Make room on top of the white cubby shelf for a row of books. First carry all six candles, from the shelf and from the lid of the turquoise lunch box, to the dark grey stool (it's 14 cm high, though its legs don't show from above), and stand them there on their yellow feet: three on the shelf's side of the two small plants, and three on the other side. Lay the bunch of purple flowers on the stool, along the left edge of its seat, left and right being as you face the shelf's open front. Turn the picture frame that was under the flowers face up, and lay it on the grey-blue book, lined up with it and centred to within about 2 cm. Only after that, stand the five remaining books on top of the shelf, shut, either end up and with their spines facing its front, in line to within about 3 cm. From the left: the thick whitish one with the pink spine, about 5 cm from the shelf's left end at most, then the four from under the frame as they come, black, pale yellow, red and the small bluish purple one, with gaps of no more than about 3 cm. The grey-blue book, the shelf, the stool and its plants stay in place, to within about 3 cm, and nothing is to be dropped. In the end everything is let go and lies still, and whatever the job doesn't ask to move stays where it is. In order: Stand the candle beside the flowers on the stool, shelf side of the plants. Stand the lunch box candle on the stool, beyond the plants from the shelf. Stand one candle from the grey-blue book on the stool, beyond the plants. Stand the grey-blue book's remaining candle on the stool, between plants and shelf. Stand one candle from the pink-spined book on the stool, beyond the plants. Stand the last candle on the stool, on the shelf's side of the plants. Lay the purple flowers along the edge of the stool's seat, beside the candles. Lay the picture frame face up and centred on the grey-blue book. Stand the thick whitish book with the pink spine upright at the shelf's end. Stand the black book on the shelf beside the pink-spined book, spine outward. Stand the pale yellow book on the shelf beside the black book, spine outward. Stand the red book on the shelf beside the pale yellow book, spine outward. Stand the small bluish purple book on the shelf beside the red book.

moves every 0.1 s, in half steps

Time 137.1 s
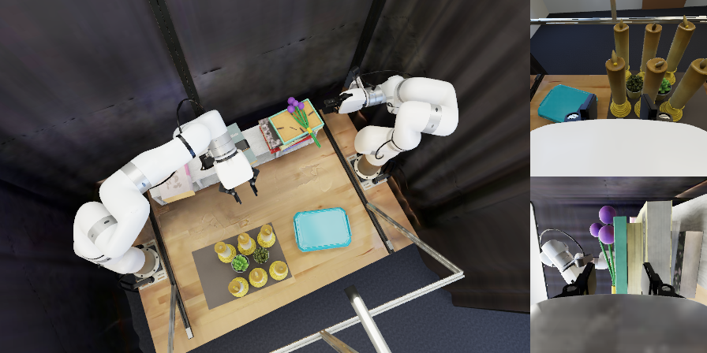C571 R559804428403500475500400499051e617726374 L484770322539561431411507455051e382728294

L520514531509494499500e508504512
L538528562515490499500e518510526
L556540593522484498500e528518539
L570550617529480496500e537524542
L580556632536478497500e547530544
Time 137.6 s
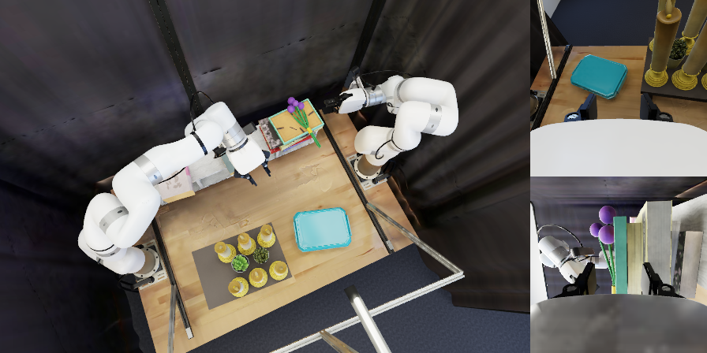C571 R559804428403500475500400499051e617726374 L497781345549573452418520446051e389733302

L589560642540478496500e555538545
L592558643545478496500e563544542
L595552638549480495500e569548533
L597542621549486495500e572552526
L596530602550490494500e570556519
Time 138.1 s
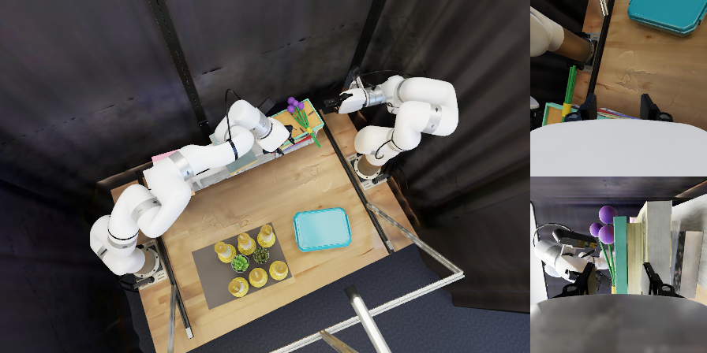C571 R559804428403500475500400499051e617726374 L520794379557582493429545446051e404743310

L592516583550492492500e564552508
L583504556543496493500e556548500
L573500533536500495500e548542499
L554494521528502494500e534532496
L531494508515502495500e519518496
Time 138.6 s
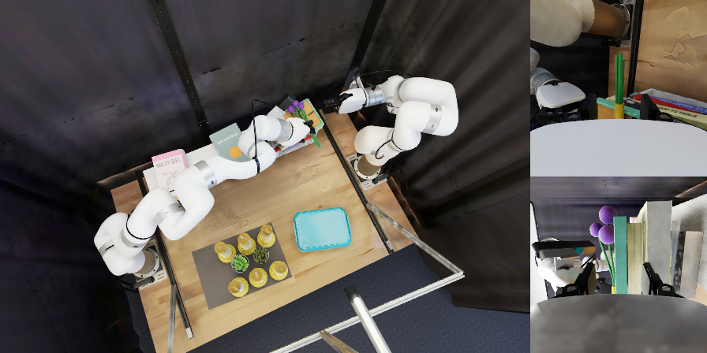C571 R559804428403500475500400499051e617726374 L541795393562574526434567466051e418755311

L511498504e507506498
hold
hold
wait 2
L510516506e510518506
L531546514e530552518
